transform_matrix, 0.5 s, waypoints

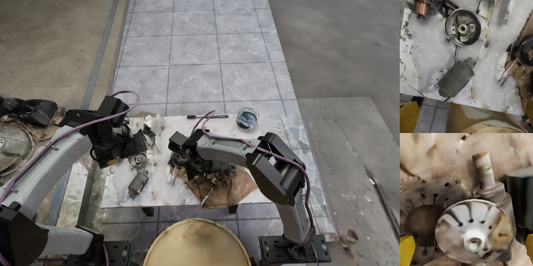R 266 -55 44, 20 -22 -95, 20 -94 26, 94. L 259 209 181, 21 -8 -97, 33 -93 15, 91. Camera -122 -24 846, 57 0 -82, -3 -100 -2
right matrix: 0.960 0.196 0.202 0.266 0.240 -0.944 -0.225 -0.055 0.147 0.264 -0.953 0.044; gripper: 0.094
left matrix: 0.921 0.326 0.214 0.259 0.349 -0.933 -0.083 0.209 0.173 0.151 -0.973 0.181; gripper: 0.091

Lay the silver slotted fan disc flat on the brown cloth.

right matrix: 0.959 0.200 0.201 0.267 0.245 -0.941 -0.233 -0.057 0.142 0.272 -0.952 0.041
